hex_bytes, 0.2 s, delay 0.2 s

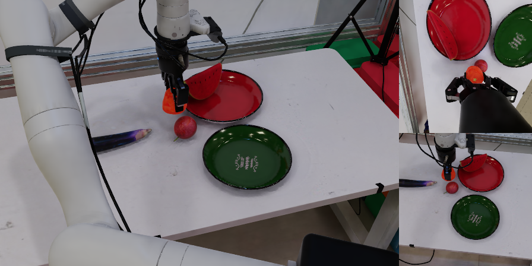R -64 717 874, -1 100 1, 38 1 -92, 59. Camera 813, 0 69 73, 100 0 0

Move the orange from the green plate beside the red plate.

7A26669657E07FC819CA7
